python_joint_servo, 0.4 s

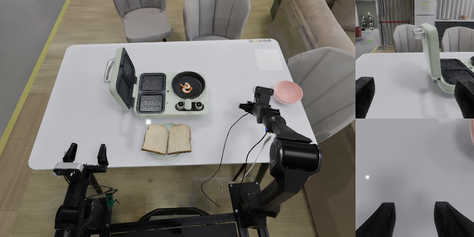R joints -8 94 -49 4 4 1, 414 -360 93, 67 -12 -73, -22 -97 -5, 37. L joints -1 -1 3 6 3 -5, 184 286 198, 100 -4 -1, -4 -100 -3, 83. Camera -109 -33 884, 51 1 -86, -1 -100 -2
right.servo_j([-0.133, 1.648, -0.858, 0.076, 0.078, 0.018])
right.gripper.move(0.037)
left.servo_j([-0.009, -0.025, 0.056, 0.105, 0.050, -0.094])
left.gripper.move(0.083)

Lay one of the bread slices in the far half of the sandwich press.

right.servo_j([-0.012, 1.565, -0.661, 0.135, -0.059, 0.163])
right.gripper.move(0.043)
